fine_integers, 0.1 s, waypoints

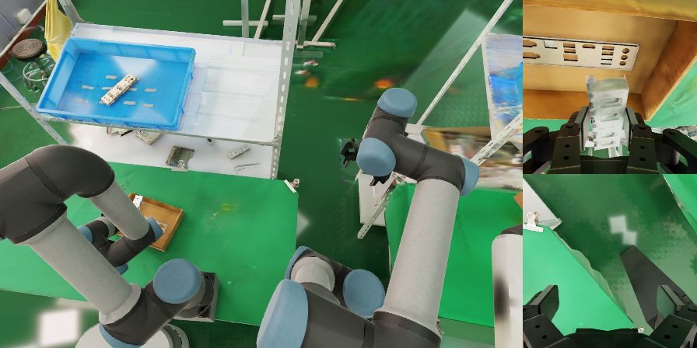R 319 -245 557, -2 -1 -100, -66 -75 3, 85. L 274 547 221, 63 -7 -77, 16 99 4, 30. Camera -158 37 1311, 51 1 -86, 6 -100 3
31910,-24506,55712,29180,-11055,-238,8492,27364,54666,22089,2202,24417,-235,3033

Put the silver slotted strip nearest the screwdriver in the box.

31906,-24503,55704,29180,-11055,-240,8496,26899,54499,18938,2951,24839,-730,3
